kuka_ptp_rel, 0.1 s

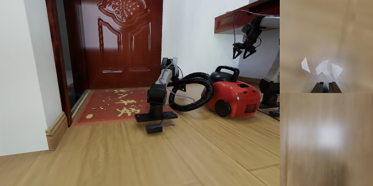R joints -12 74 91 -80 -6 -12, 271 -390 319, 47 1 -89, 2 -100 0, 90. L joints -35 160 140 -32 30 30, 488 -93 35, 15 -71 -68, -97 -23 3, 4. Camera -569 560 306, 95 -22 -24, -23 -97 0

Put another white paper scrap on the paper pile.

L: PTP_REL {A1 -0.17, A2 0.22, A3 0.32, A4 -0.26, A5 -0.26, A6 0.02}
L: GRIP(1.2)
